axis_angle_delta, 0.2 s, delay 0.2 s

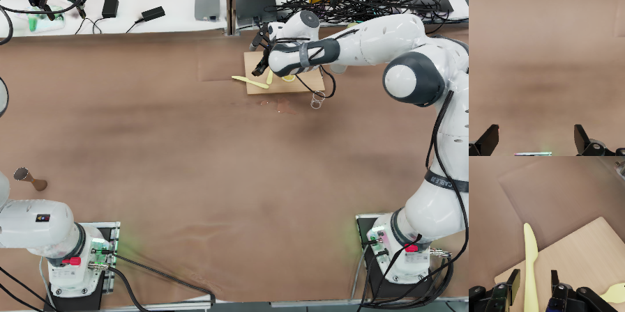R 668 -109 87, 24 40 -88, 87 -50 1, 38. L 573 466 437, -17 -4 -98, 1 -100 4, 85. Camera -183 8 1036, 44 0 -90, -4 -100 -1

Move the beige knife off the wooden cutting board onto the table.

right position: -2.8 -2.7 0.2; rotation: 0.43 -0.12 0.90 4.1; gripper: 3.8
left position: 0.0 0.0 0.0
